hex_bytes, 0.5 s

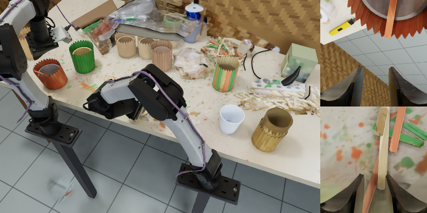R -79 804 627, 58 49 65, 71 9 -70, 23. L -501 665 790, -23 96 17, 47 27 -84, 28. Camera 852, 0 79 62, 100 0 0

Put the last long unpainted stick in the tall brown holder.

69C87D8BA792832707B86800800800800800800AD4
